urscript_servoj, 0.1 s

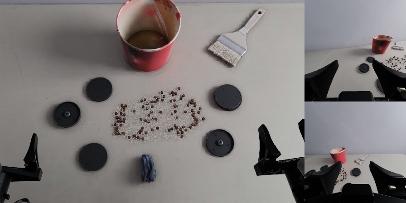R joints 11 15 -1 14 -3 -7, 206 -262 233, 98 18 -10, 17 -98 -13, 80. L joints -4 12 0 4 4 0, 196 288 203, 98 -6 -20, -8 -99 -9, 95. Camera -2 -8 850, 40 1 -92, 0 -100 -1
servoj([0.1902, 0.2601, -0.0234, 0.2504, -0.0552, -0.1194]) # right
rq_move(51) # right
servoj([-0.0771, 0.2057, -0.0046, 0.0682, 0.0754, 0.0041]) # left
rq_move(13) # left

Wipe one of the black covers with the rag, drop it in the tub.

servoj([0.3580, 0.5346, -0.0463, 0.2803, -0.2745, -0.1183]) # right
rq_move(56) # right
servoj([-0.1106, 0.4929, -0.0387, 0.0699, -0.0818, 0.0055]) # left
rq_move(15) # left
